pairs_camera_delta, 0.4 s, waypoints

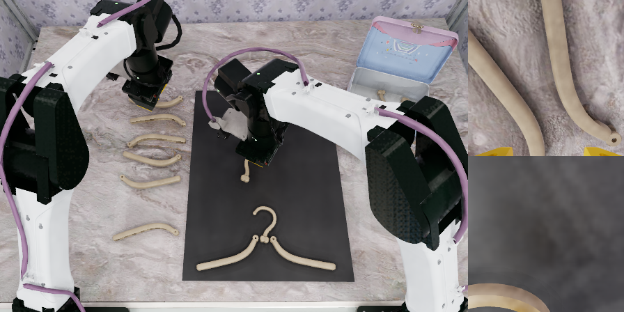R 58 -3 731, 5 41 91, 49 -81 33, 7. L -178 -135 775, -6 32 95, 38 -87 32, 31. Camera 704, -2 -44 -90

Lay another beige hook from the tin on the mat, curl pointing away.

R: position x=+5 y=+1 z=-6 rotation rx=-2.1 ry=-10.7 rz=-30.1 grip=-7 | L: position x=-13 y=+19 z=+17 rotation rx=-2.1 ry=-14.3 rz=-28.7 grip=+1
